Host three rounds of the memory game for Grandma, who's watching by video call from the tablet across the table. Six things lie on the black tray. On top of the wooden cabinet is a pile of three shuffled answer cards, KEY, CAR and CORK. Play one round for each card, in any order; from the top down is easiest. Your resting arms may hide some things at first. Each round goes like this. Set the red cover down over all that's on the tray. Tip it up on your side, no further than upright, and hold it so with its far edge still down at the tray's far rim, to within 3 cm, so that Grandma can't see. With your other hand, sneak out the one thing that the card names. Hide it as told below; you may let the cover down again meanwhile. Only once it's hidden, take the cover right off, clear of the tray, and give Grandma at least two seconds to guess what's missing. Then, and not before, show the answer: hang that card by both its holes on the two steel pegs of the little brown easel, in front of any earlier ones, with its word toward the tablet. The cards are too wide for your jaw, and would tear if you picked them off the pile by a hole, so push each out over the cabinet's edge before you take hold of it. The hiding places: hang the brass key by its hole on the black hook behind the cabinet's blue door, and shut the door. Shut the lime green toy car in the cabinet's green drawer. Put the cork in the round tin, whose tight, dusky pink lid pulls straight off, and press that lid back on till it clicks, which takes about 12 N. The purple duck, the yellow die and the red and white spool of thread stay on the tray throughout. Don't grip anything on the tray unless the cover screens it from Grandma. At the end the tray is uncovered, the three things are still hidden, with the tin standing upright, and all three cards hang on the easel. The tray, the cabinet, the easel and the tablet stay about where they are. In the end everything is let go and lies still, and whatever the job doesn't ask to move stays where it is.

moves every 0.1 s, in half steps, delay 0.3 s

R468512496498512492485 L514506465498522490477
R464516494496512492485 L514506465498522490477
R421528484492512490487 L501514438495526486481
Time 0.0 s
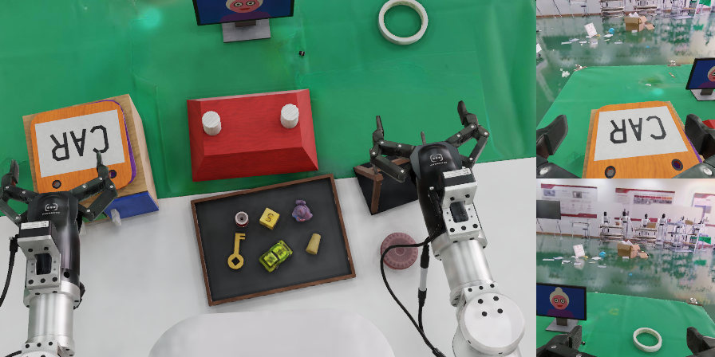C575 R557768351486529595599496516119e576727202 L422772335488529595401497489119e437725184

R425534484502518490478 L519528429479540487473
R389540477512512501483 L506550418460546496479
R405562473518504503470e458514540 L510560426450540506465
R391566473522492505478 L509570428443532509475
R395570485520476505469e506510590 L513564447453518512465
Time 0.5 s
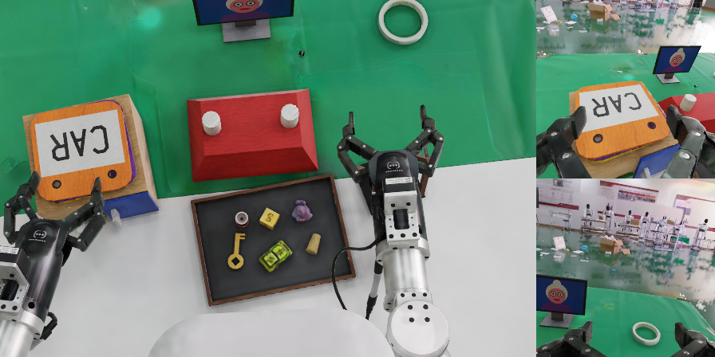C575 R545773349501529596599488502097e569729205 L427775322518538591402510515087e426718180

R436548495508480500478 L500548468467502512476
R458546502504480498486 L513546471469498511484e484492535
R468524502504486504495 L503540478473494511495e509524520
R465550512488476497495 L500536492482478509500
R477530515490482500495 L496526500490476508500
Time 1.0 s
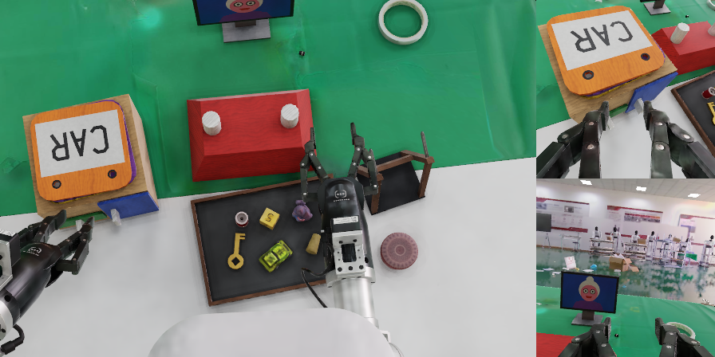C575 R525787345492517598599494509056e565731217 L427792308526572565404512524040e395696191

R471536523488476499500 L502536498488466507500
R457554526472466501500 L484542505489448514500
R468560541460462494500 L502542508496438508500e654618509
R480520531478478497500 L512520509500464502500
R491492518496494500500 L514508503500490496500
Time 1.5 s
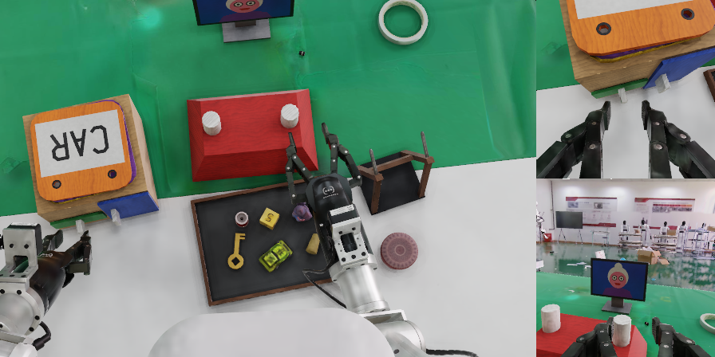C575 R516799347472527592595498530050e570730227 L422803305501584554400503498038e405709193

R494500498 L496498504
hold
hold
hold
R491508516
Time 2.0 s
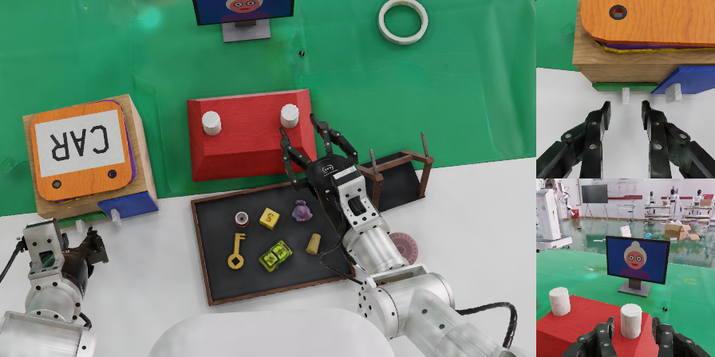C575 R513803352461539583591501542050e577726236 L423807306489584553403501477038e422722194

R482516533
R478512541
R482510537
R491506522502498498460
R498500510502498498460
R502500502500500498460
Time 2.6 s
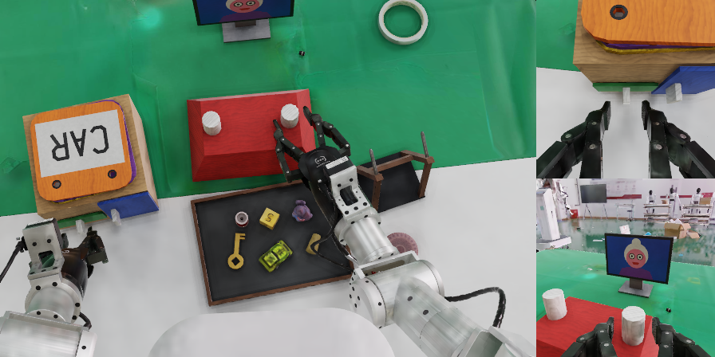C575 R510806357461540583591502541050e572726242 L423807306489584553403501477038e422722194

R500498502500500498469
R500498502500500500469
R500498500500500500469
hold
hold
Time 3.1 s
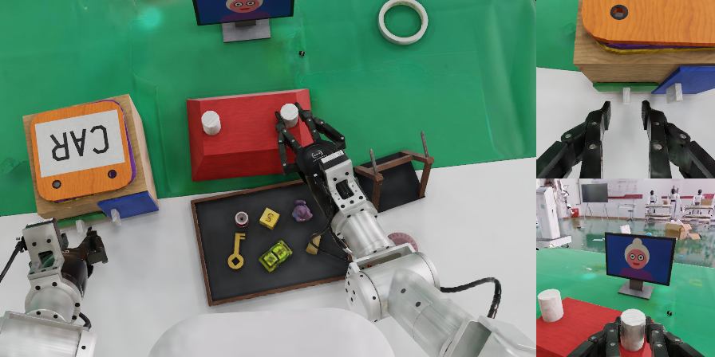C575 R509807359461540583591501542031e570726245 L423807306489584553403501477038e422722194

hold
hold
hold
hold
R500462500 L498518510
R500424498 L495534520
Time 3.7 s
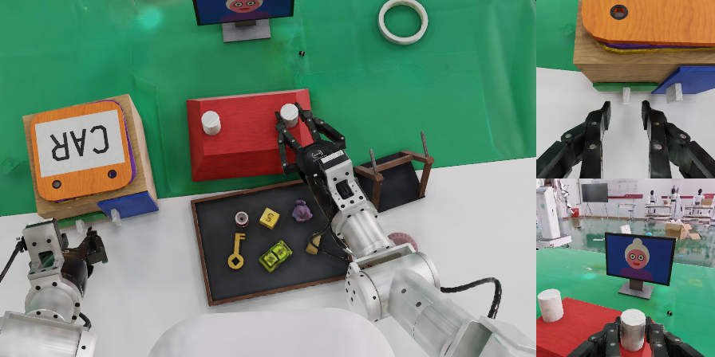C575 R509807359461540583591501542031e571726244 L423807306489584553403501477038e422722194

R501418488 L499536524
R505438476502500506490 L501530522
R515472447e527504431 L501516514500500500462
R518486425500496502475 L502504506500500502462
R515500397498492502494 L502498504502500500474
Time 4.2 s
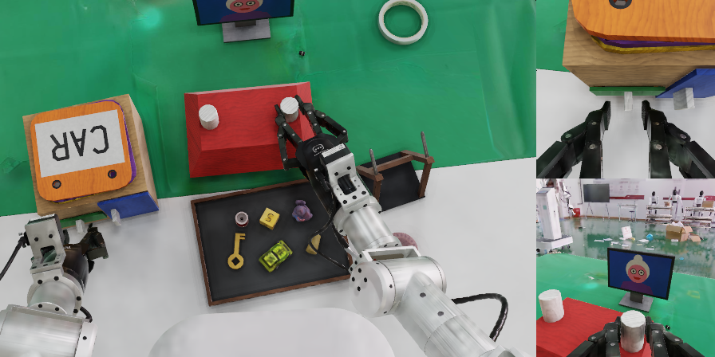C575 R509795357461540583590500543028e576727233 L422813309489584553403501477038e423723197

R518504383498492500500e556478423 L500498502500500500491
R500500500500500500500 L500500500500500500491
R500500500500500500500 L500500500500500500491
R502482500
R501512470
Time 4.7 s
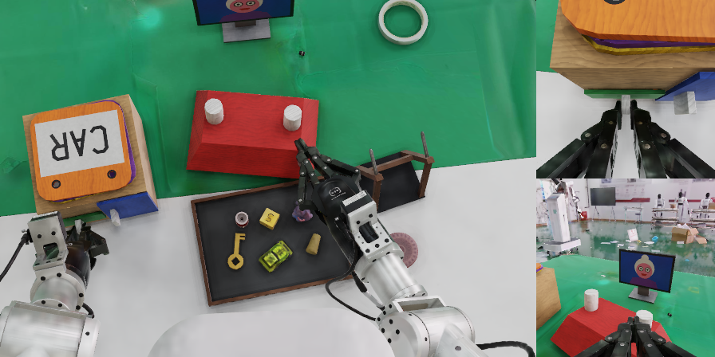C575 R514792339458540581589501546000e586725219 L422815310488584553403501477010e424724198

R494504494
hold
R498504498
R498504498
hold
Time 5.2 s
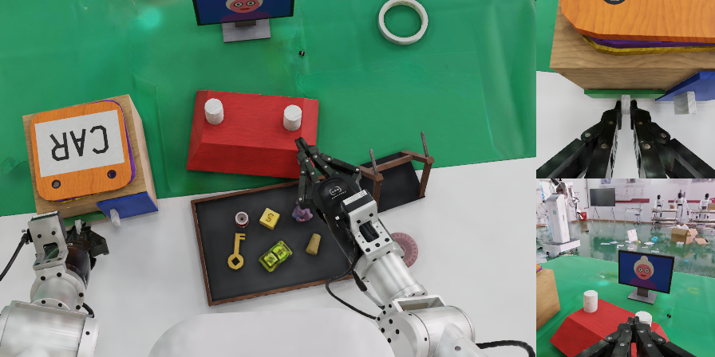C575 R514791339458538582589501546000e586725219 L422815310488584553403501477010e424724198

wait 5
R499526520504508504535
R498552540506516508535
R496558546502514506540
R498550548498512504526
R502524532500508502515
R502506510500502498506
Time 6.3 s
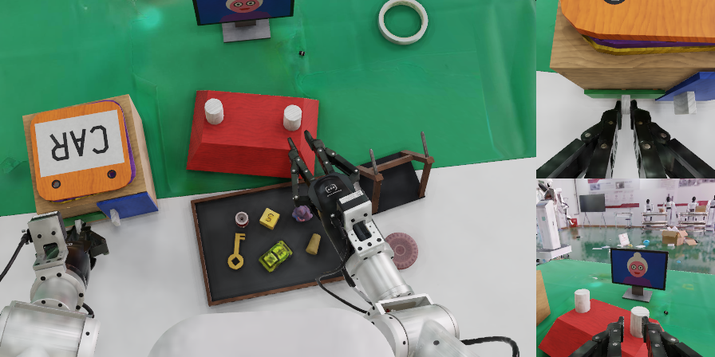C575 R513797344462535585592505539029e581727225 L422815310488584553403501477010e424724198

hold
R504500500
R506502500
R506502500
R504500500
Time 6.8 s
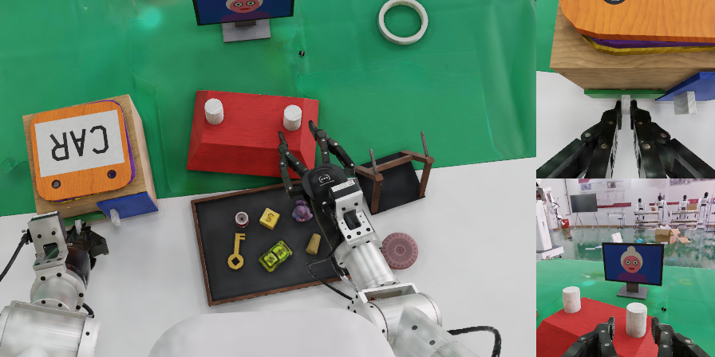C575 R513802349465536587593506536048e575728231 L422815310488584553403501477010e424724198

hold
hold
hold
R495506522502502500500
R490510544
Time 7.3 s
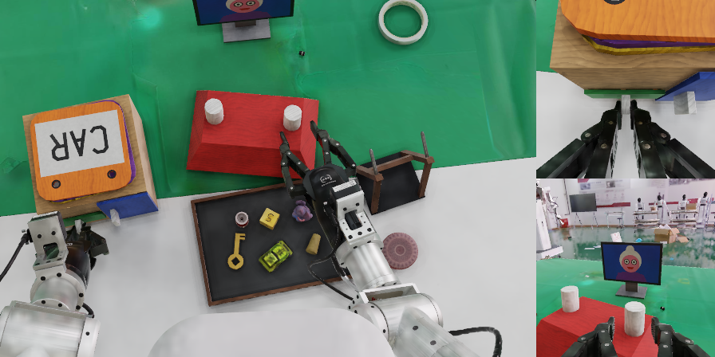C575 R513802349465536587593506535048e575728232 L422815310488584553403501477010e424724198

R482508549
R486506543
R489506523500500500460
R494500510500500500460
R496498502500498500460
R496498500500498500470
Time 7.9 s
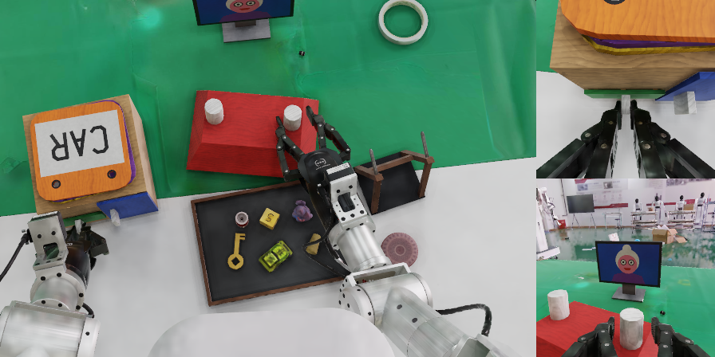C575 R512805357466535587594506534044e569728239 L422815310488584553403501477010e424724198

R496498502502500500470
R496498502502500500470
hold
hold
hold
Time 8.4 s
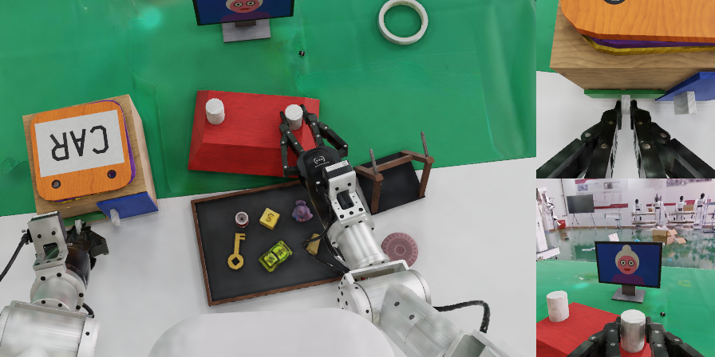C575 R511805358466535587594506534030e568728240 L422815310488584553403501477010e424724198

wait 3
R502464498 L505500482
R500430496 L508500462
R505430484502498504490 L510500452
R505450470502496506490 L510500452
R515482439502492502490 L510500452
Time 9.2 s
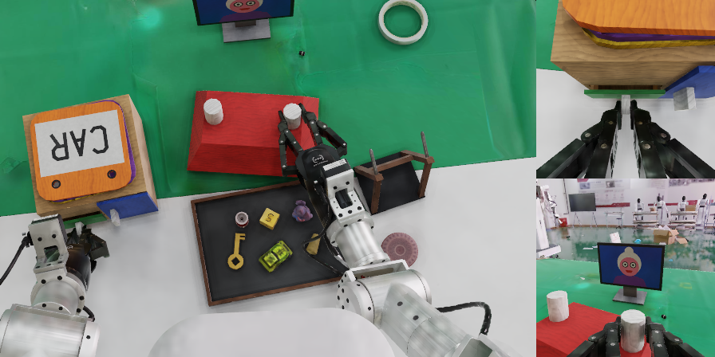C575 R511801357466536587594504535030e571727238 L423815308488584553403501477010e424724196

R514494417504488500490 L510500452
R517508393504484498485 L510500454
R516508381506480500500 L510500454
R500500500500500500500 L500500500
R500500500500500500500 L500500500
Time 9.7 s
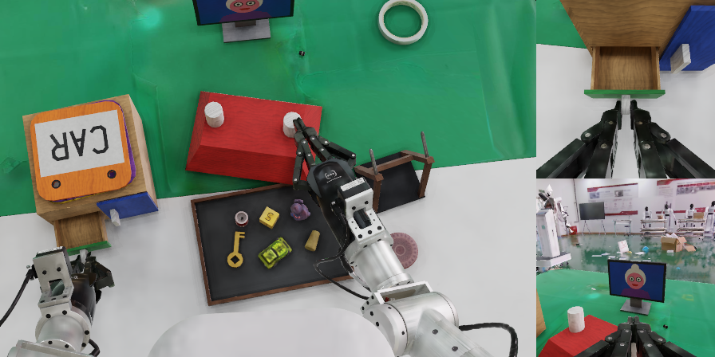C575 R513791345460531586591505541000e583726227 L425815296488584553403501477010e425721186

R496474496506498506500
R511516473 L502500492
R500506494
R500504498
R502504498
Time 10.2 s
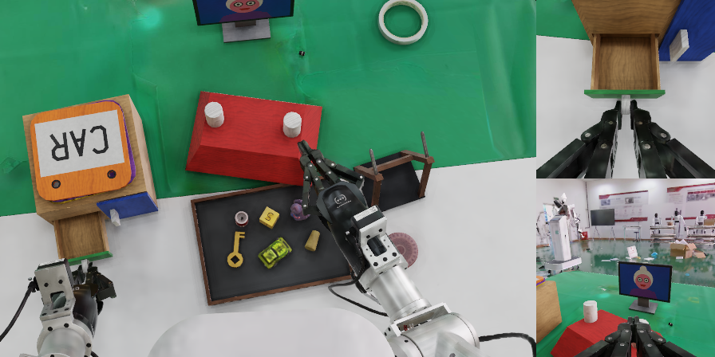C575 R515790338455528585589505546000e589723225 L426815293489584553403501477010e425720182

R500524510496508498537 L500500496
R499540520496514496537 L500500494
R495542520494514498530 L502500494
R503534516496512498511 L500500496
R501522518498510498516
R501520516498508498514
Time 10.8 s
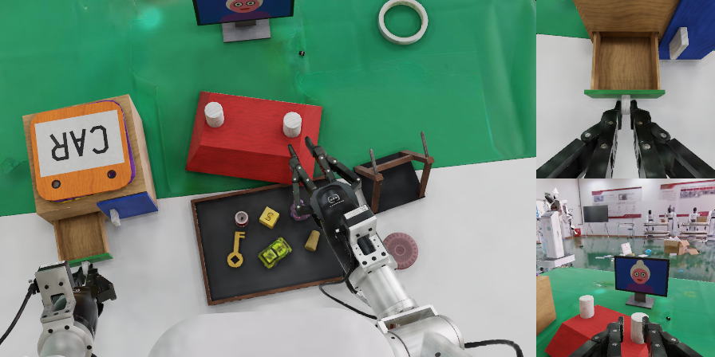C575 R514795340460530587591504541029e584726224 L426815292488584553403501477010e426720181

R501514516498508498511
R501512514498506498500
R500512510498506500500
R502514510498506498500
R499512512498506498500
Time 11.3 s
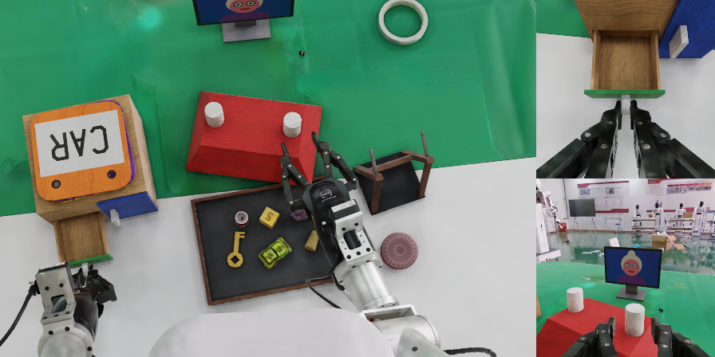C575 R513800343467532589594503534048e575729225 L426815292488584553403501477010e426720181

R502508510
R502504504 L500500500500500500519
L500500500500500500519
L500500500500500500516
L502500500500500500505
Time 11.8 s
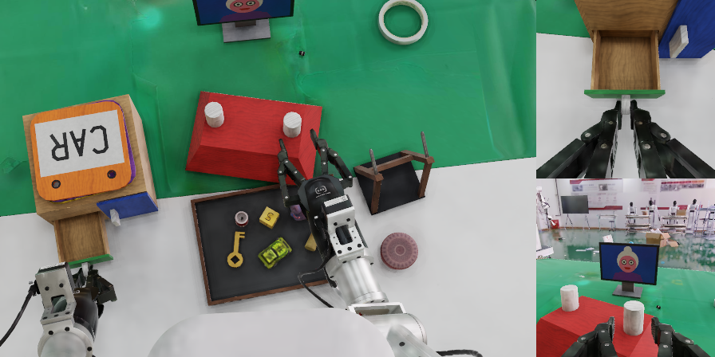C575 R513802345471534589595502530049e571730226 L426815292488584553403501477011e426720181

hold
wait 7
R493506524
R486510545500502502500
R483506555
R486508547
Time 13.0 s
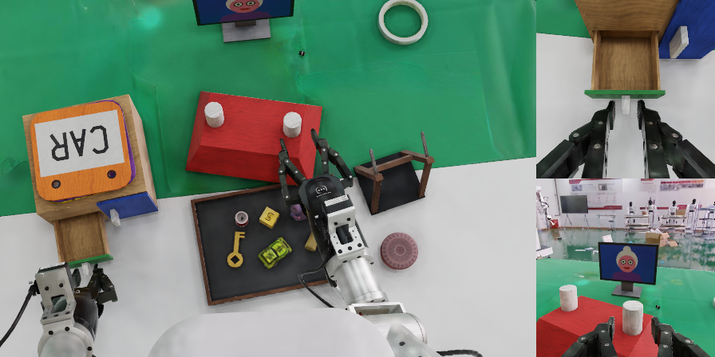C575 R513803346471534589595502530049e570730227 L426815292488584553403501477027e426720181

R493506528502500498460
R498500510502500498460
R500500500500498498460
R500500500500498500470
R502500500500500500470
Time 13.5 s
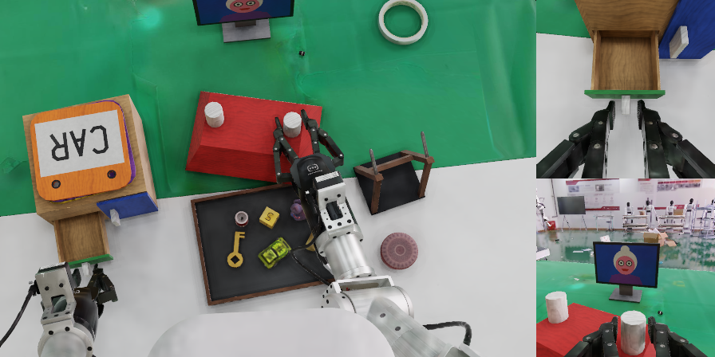C575 R510805355472534590596503529035e563729237 L426815292488584553403501477027e426720181

R500500500500500500470
hold
hold
hold
hold
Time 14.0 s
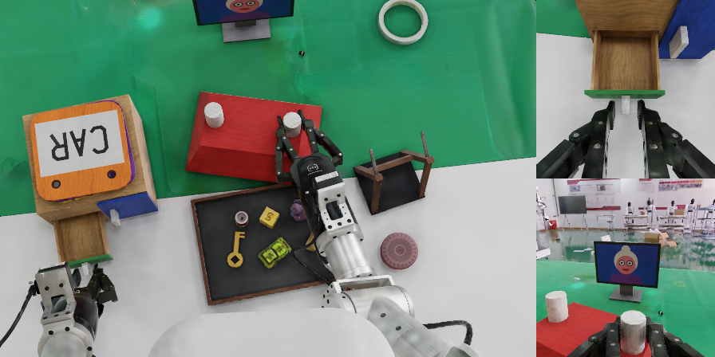C575 R510805355472534590596503529030e564729237 L426815292488584553403501477027e426720181

R500492500
R500486500
R502480502
R502480502
R502486502
R502494502
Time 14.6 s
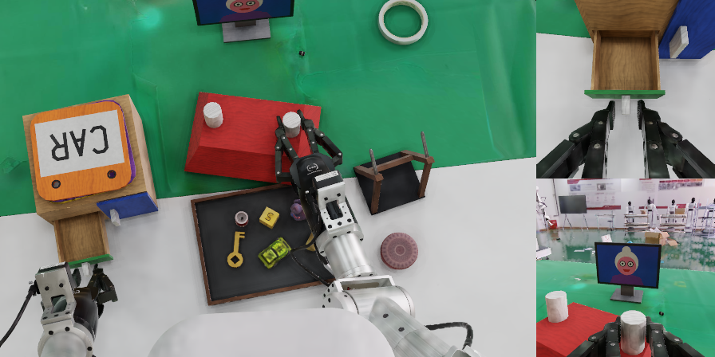C575 R510803355471534590596503529030e565729235 L426815292488584553403501477027e426720181

hold
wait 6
R502470496
R502444492500498500490
R503448470502494504490
R508466450504490504490
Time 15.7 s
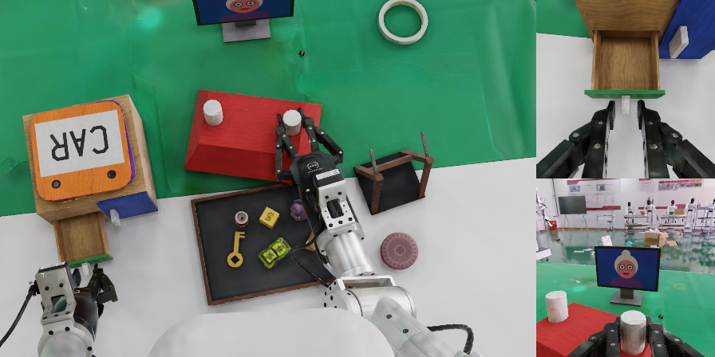C575 R510801355472534590596503529030e567729233 L426815292488584553403501477027e426720181

R512492412504482500490
R511498388506476500490
R514508373504472500490
R514508373504472500490
R514510383506474500490
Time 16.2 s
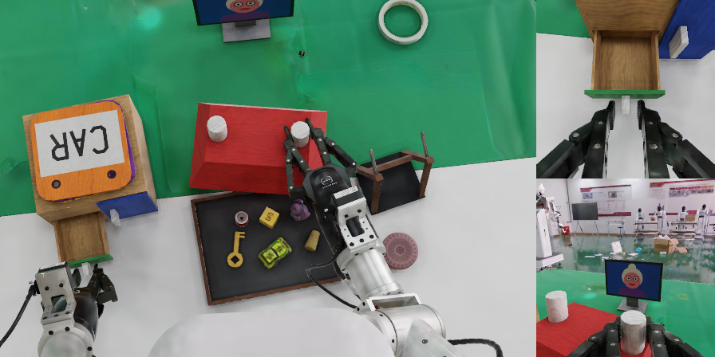C575 R513791344463530588593503538030e580727223 L426815292488584553403501477027e426720181

R511514390504478500490
R510530424502484500490
R506540452500490500490
R503552482
R498558494
